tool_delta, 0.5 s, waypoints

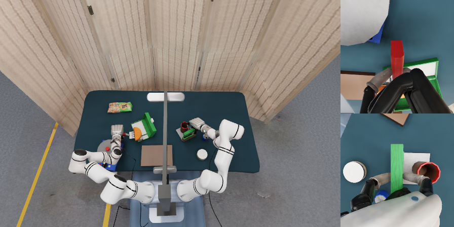R 164 1257 569, -23 96 -16, -50 3 87, 21, tips 14 95 117, 4 118 149, -8 78 94, -25 81 77, -43 76 77. L -335 1305 559, 38 92 9, -17 -2 99, 18, tips 17 96 114, 44 113 140, 34 76 79, 51 74 70, 61 80 51. Camera 1396, 1 87 49, 100 -1 0

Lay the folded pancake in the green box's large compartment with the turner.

R486503509501498503479t500500500i500500500 L496546522493525479482t500500500i500500500
